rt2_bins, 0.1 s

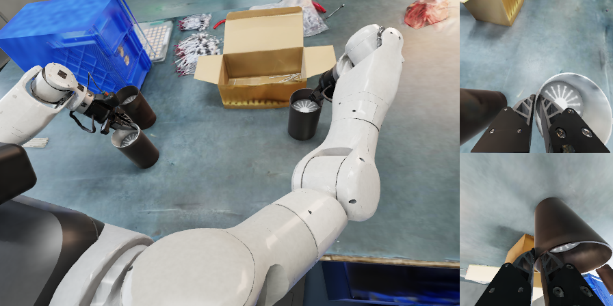R 602 -322 141, 34 35 -87, -71 70 1, 5. L 430 274 131, 13 -40 -91, -95 -33 1, 4. Camera 26 -281 730, 48 26 -84, 22 -96 -18

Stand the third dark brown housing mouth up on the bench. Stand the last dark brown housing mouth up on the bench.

0 128 128 128 128 128 128 150 128 128 128 128 128 128 149
